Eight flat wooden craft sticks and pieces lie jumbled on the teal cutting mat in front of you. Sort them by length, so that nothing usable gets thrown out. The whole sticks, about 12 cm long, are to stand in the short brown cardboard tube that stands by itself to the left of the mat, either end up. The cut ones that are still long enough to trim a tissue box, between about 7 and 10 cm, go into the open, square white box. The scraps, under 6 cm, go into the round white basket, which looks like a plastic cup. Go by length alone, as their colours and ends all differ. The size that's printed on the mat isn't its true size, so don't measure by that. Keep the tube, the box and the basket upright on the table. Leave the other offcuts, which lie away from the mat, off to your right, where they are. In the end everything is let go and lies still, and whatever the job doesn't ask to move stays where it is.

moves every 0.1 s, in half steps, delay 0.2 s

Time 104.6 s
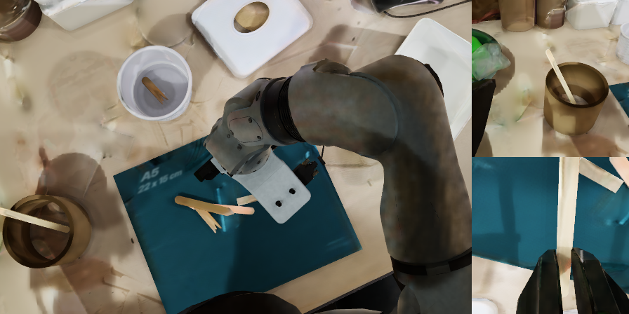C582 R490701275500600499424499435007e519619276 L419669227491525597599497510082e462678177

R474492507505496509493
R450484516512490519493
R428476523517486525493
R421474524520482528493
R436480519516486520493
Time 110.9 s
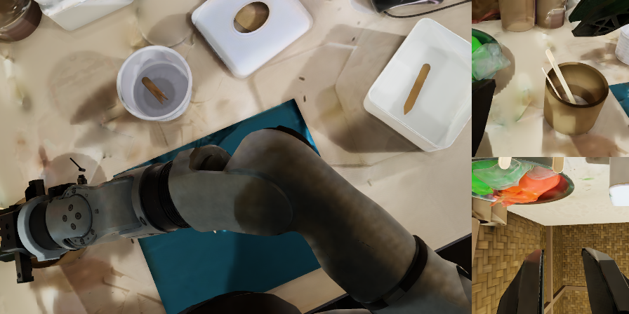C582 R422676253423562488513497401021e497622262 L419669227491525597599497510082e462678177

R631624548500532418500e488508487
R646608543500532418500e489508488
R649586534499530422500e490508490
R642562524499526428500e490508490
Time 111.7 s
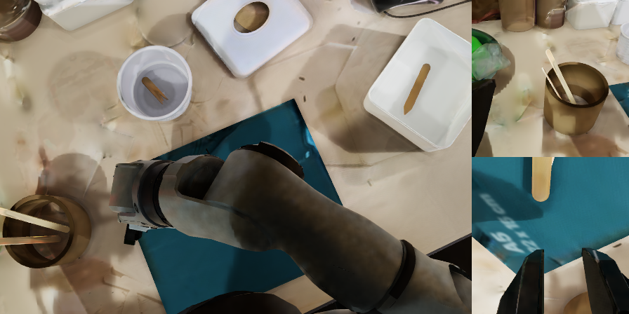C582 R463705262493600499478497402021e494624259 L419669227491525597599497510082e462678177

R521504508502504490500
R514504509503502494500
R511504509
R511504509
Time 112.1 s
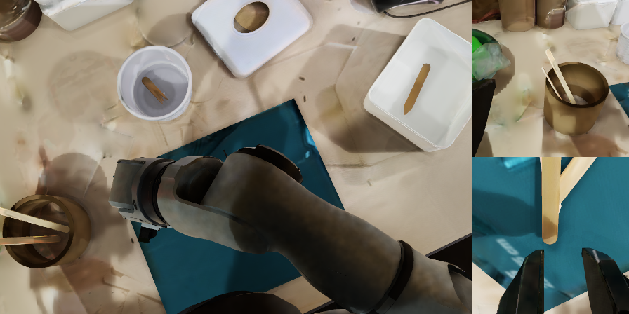C582 R466706262498600498475498403021e493624258 L419669227491525597599497510082e462678177

R511504509
R508502506
R506502503
hold
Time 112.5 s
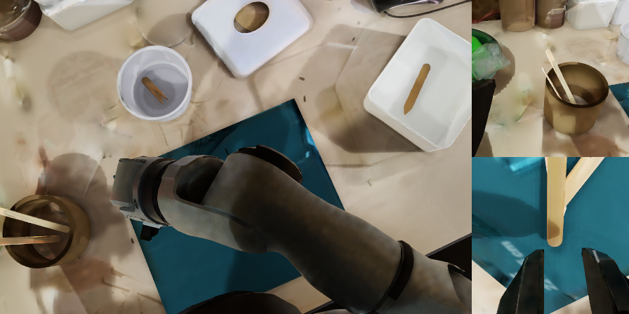C582 R467706263499600499475499403021e493624258 L419669227491525597599497510082e462678177

hold
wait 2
R503508500501498499507
R504514502501498499507
R503524503
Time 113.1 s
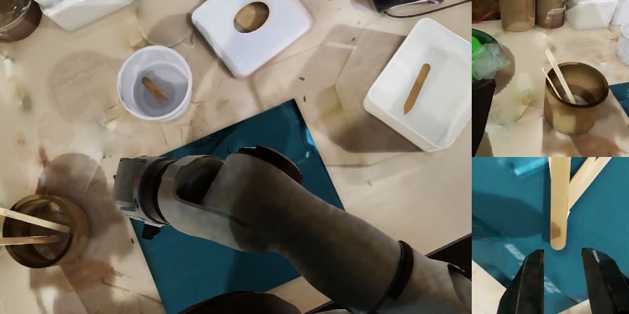C582 R468707263501600499476499403025e493626259 L419669227491525597599497510082e462678177

R500530503e506532516
R497526506e509532519
R493518504
R493506504503498503473
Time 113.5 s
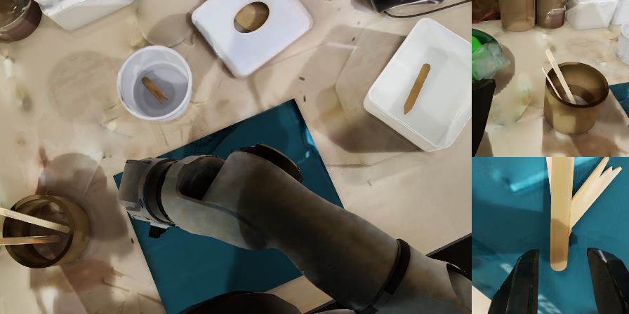C582 R469712262502600499475499403027e494629259 L419669227491525597599497510082e462678177

R496502504501498501473
R497500500499500501486
R497500500499500501491
R497500500499500501491
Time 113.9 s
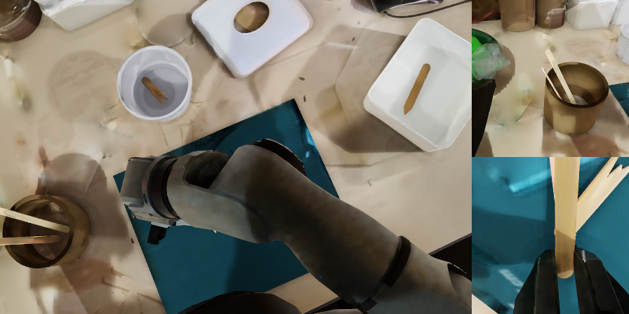C582 R468712263501600500476501403009e494631260 L419669227491525597599497510082e462678177

R497500500499500501491
R497478500
R497456500
R502436496
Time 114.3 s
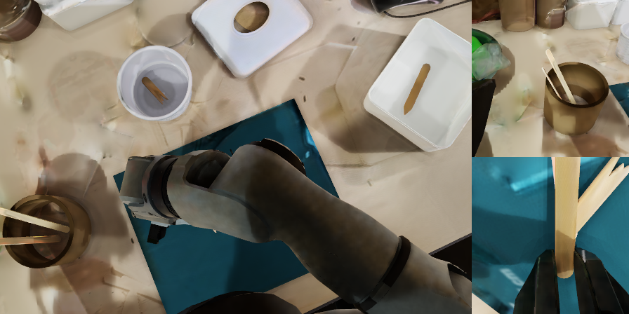C582 R468710264500600500476500403009e495628261 L419669227491525597599497510082e462678177

R503428492
R505452490
R505480490
R503498492
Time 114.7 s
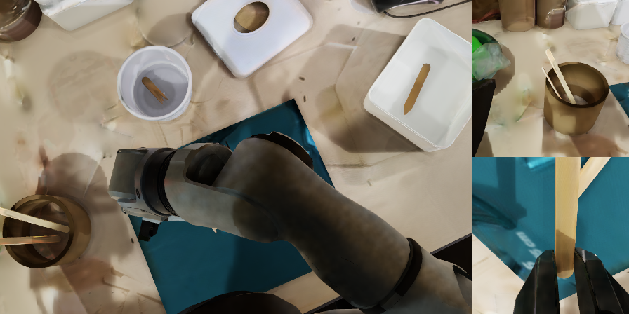C582 R468700264500600501476501403009e496622261 L419669227491525597599497510082e462678177

R499498496
hold
hold
hold
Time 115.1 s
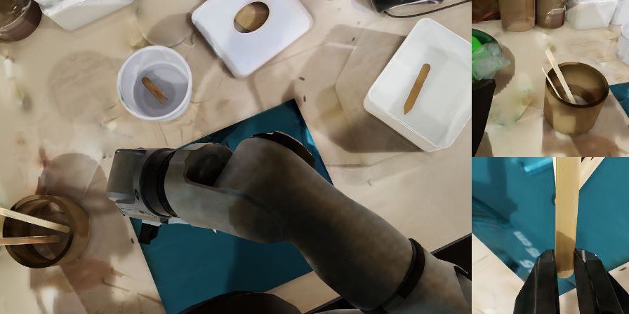C582 R468700263501600499476500403009e496621261 L419669227491525597599497510082e462678177

hold
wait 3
R510494523501512501491
R521486546503524503491
R533484565504532504491
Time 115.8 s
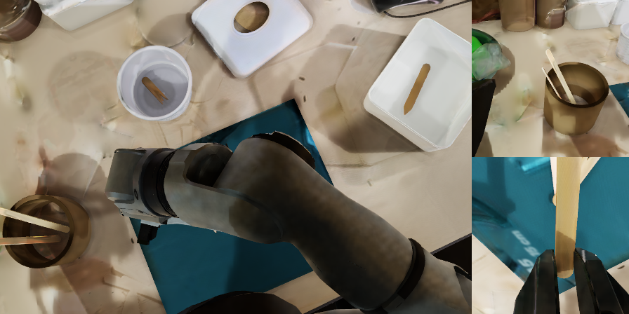C582 R468699264500600499474499403009e497620262 L419669227491525597599497510082e462678177

R536484568503536503491
R528488553501528501491
R532490552501528501491
R539490560501532501491e544500536
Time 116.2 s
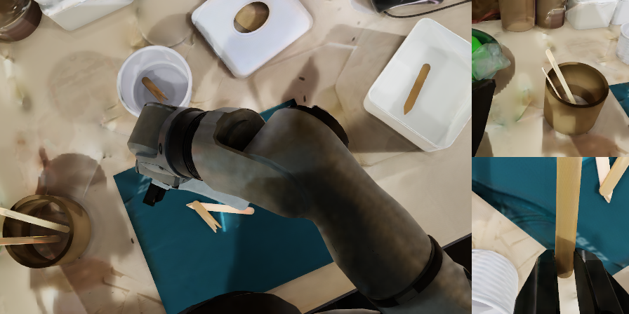C582 R473696275497600501455500411009e503617267 L419669227491525597599497510082e462678177

R535492549501528501491e543504534
R538492544499526501491
R540488550503528503491
R539492545501526501491
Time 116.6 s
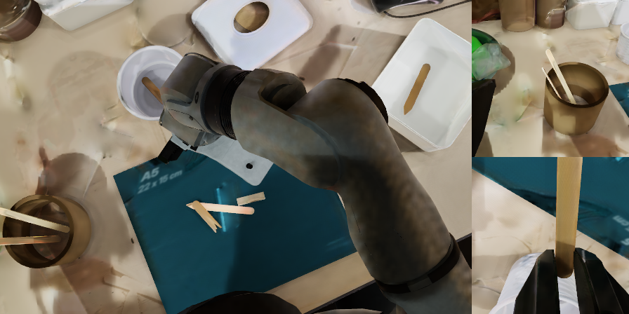C582 R478694284495600502440499420009e510617272 L419669227491525597599497510082e462678177

R548496540500528500491
R555496542499532499491
R549496539500528500491e546506520
R555498533499528499491e549510518
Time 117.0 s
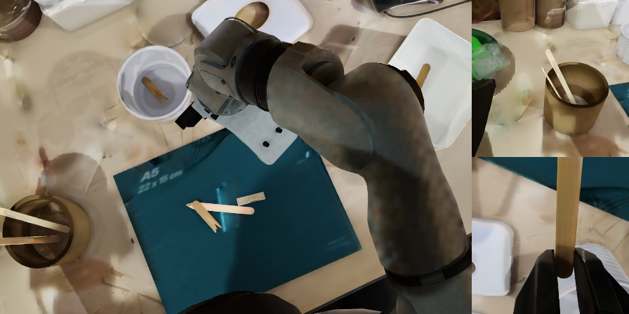C582 R487691294494600505425498433009e517616275 L419669227491525597599497510082e462678177

R558494536500530500491
R550492533501526499491
R554498526499526499491
R565500527497530500491
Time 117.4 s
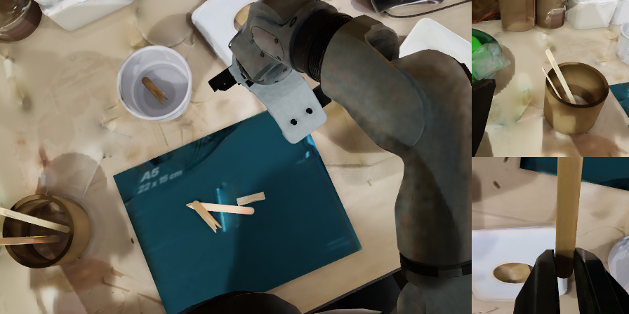C582 R497690300495600506414499448009e526617277 L419669227491525597599497510082e462678177

R563500524497528500491e549510506
R563502518497528497491e551512505
R566500515497528500491
R556496514499524499491
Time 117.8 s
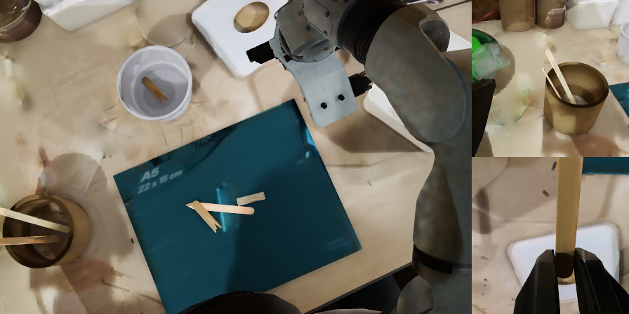C582 R510690305496600505405498468009e534617278 L419669227491525597599497510082e462678177

R559498508497526500491
R569502504496530498491
R569504507496530498491
R565506497494528497491
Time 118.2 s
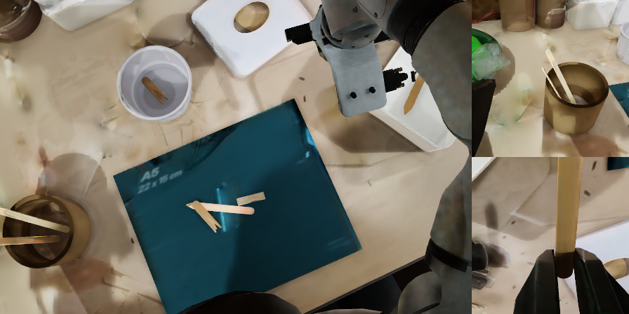C582 R520689308497600505401498483009e541618277 L419669227491525597599497510082e462678177

R572504496494530497491e549512488
R568504494496528498491e550512486
R561506490496524501491
R563508494497526500491
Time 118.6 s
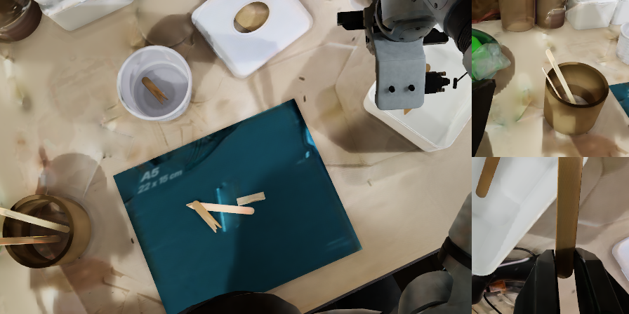C582 R534690307499600503400499503009e549618275 L419669227491525597599497510082e462678177

R564514490496526498491
R554538491494522497491
R541560492497516500491
R537570496499514499491
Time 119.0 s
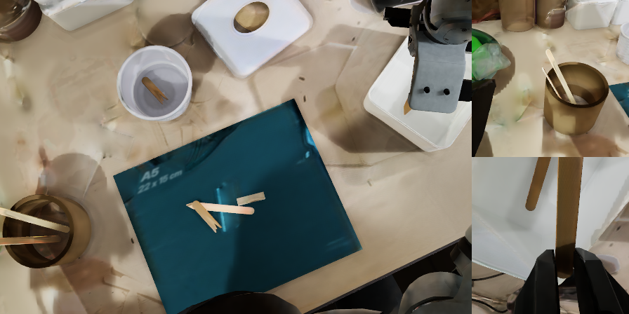C582 R545693306499600500402499520009e554622273 L419669227491525597599497510082e462678177

R524570502501508499491
R510572505
R504554504
R504532504
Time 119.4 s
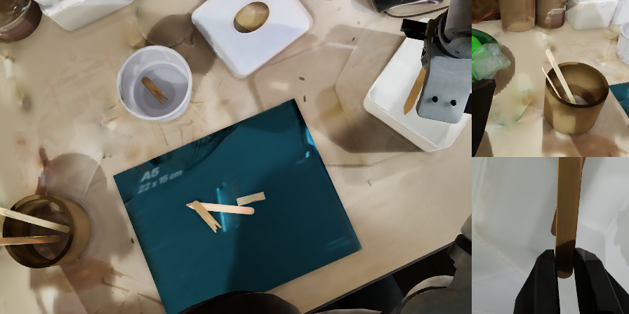C582 R549705305499600499403499525009e554626275 L419669227491525597599497510082e462678177

R503512503501498499514
R503506500499498499506
R503482497
R503462494e520480487
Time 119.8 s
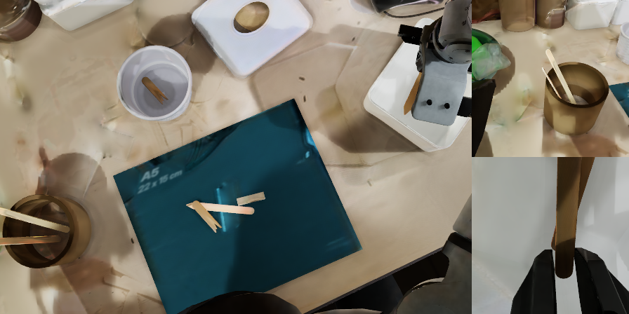C582 R549708306499600501403499525017e553629276 L419669227491525597599497510082e462678177

R502436493499498499506e528466480
R500424492497498497507
R496414493
R499416487
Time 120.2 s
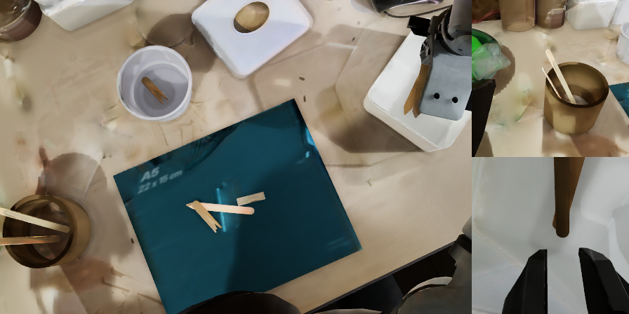C582 R549695307500600503403499525021e556624273 L419669227491525597599497510082e462678177

R496450487494498500500
R498482489494498500500
R500502492
R499502496
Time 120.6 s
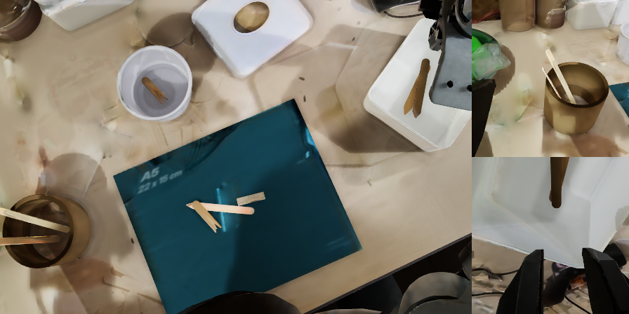C582 R549686306500600501403499525021e558619270 L419669227491525597599497510082e462678177

R500504497
R500504497
hold
hold
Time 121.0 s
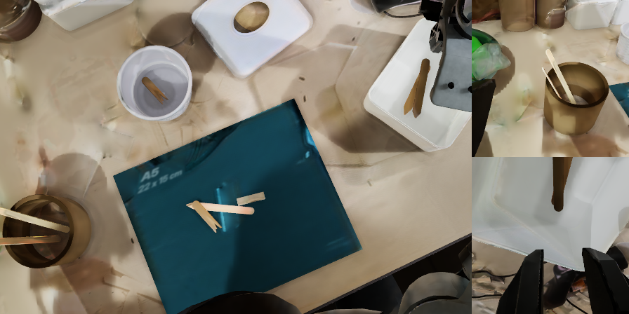C582 R549686306500600501403500525021e558620270 L419669227491525597599497510082e462678177

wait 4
R494500503500496500500e497500503
R480504505500492497500e487502509
R460508507499484493500e475504517
R439514507498476491500e464508525
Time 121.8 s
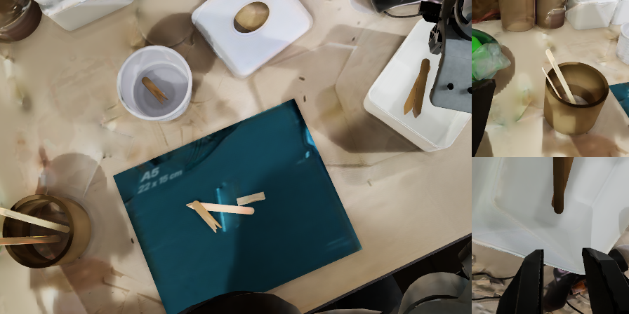C582 R548687306500600500403500523021e557620271 L419669227491525597599497510082e462678177

R413518506498468491500e449512531
R395522499496464493500e439516532
R380528485496460493500e431522531
R365536466492456494500e421528527
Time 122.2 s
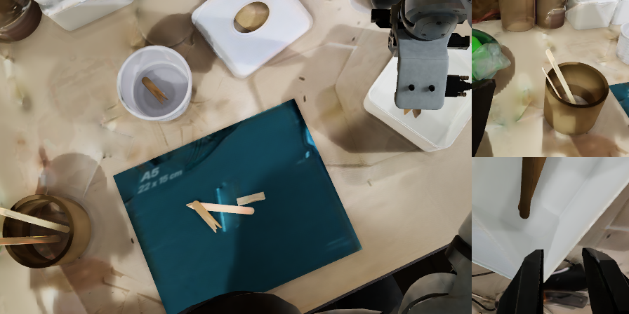C582 R531691306508600498400508499021e546623277 L419669227491525597599497510082e462678177

R360538449490454495500e417532519
R358538429489454497500e413536512
R366534414489456500500e416538504
R373530394487458501500e418538494
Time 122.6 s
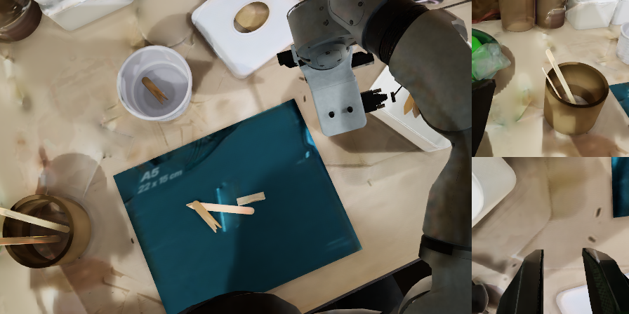C582 R507700295514599493406511468021e531629280 L419669227491525597599497510082e462678177

R386526382486460502500e423538487
R397520374483462502500e427538480
R417512378483466502500e436534475
R434504387484472504500e446528474
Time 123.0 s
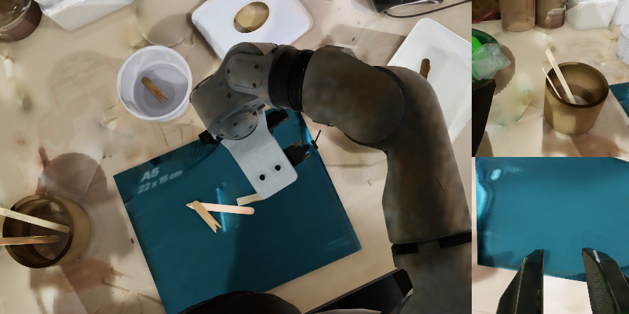C582 R489705276517598488417508445021e519636278 L419669227491525597599497510082e462678177

R451498406487478504500e460522477
R466494425489484502500e471516480
R476494451491490502500e481510488
R487492477496496501500e492502494
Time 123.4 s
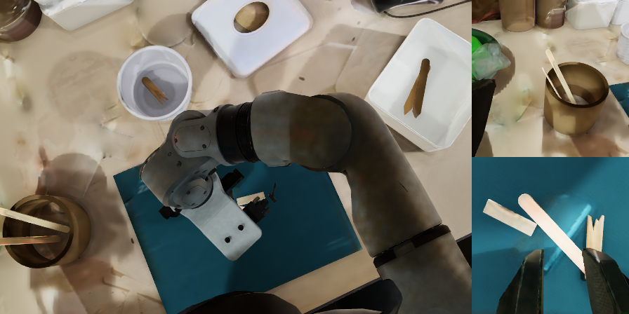C582 R479707258518597483426502432021e510641274 L419669227491525597599497510082e462678177

R495494491
R497494497
R497496497
R497496497
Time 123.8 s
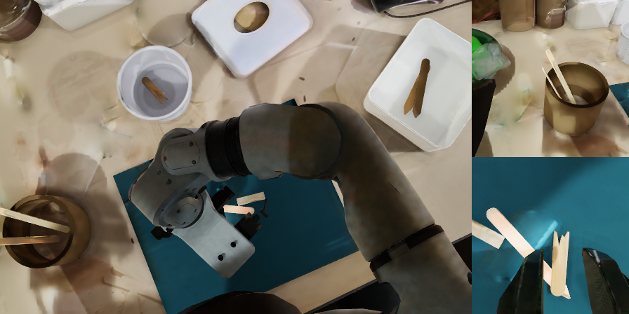C582 R478707255518597482428501431021e508642273 L419669227491525597599497510082e462678177

R497496497
R497496497
R499496499
hold
hold
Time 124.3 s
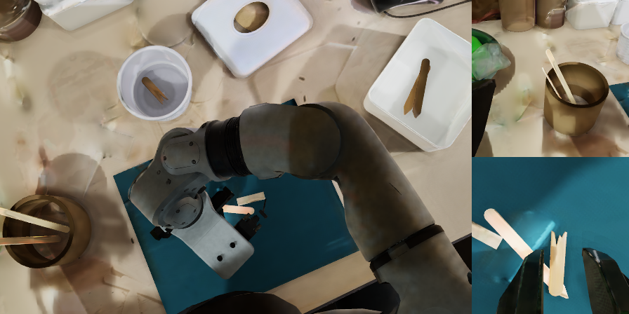C582 R478706255518597481428500431021e508642273 L419669227491525597599497510082e462678177

hold
hold
R499506501500502500506
R500512503500504500506
R500516503501506501500
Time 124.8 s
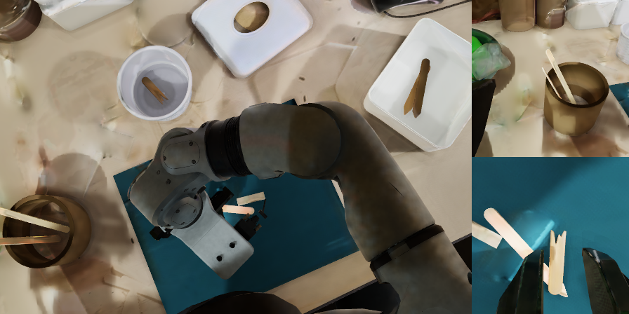C582 R478706255518597481428500431024e509642273 L419669227491525597599497510082e462678177

R500518503501506501500
R503518503
R503520503
R503518503
